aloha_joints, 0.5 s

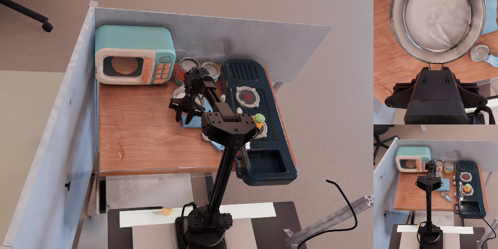R joints -1 21 7 3 72 17, 313 3 71, -21 7 -97, -35 -94 1, 20. Camera -197 246 890, 50 -25 -83, -14 -97 21
[-0.020, 0.361, 0.127, 0.057, 1.264, 0.300, 0.35]

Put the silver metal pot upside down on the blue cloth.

[-0.127, 0.430, 0.184, 0.103, 1.123, 0.388, 0.60]
